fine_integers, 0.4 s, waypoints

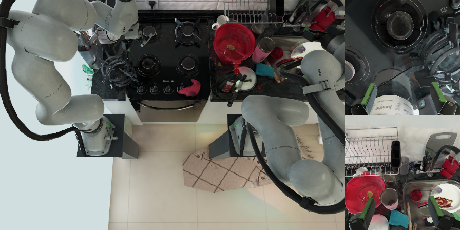R 352 -612 439, 84 0 -55, 0 -100 -1, 90. L 457 219 157, 0 5 -100, -83 55 3, 91. Camera -249 9 1227, 27 -1 -96, 0 -100 1
35183,-61214,43873,-27579,98,-14884,9036,45674,21922,15703,-14735,27485,786,9080

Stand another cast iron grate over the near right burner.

35183,-61211,43872,-27579,98,-14883,9040,41462,29599,17106,-15465,27418,3,9080
